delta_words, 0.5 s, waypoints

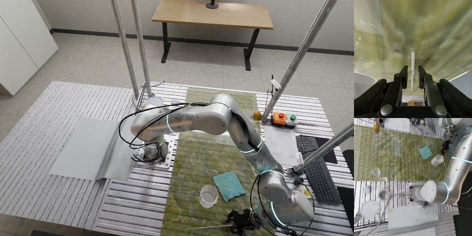R 256 1130 146, -57 82 -6, 9 0 -100, 18. Camera 1150, 0 79 61, 100 0 0

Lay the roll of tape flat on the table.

R up 25 away 2 open 7
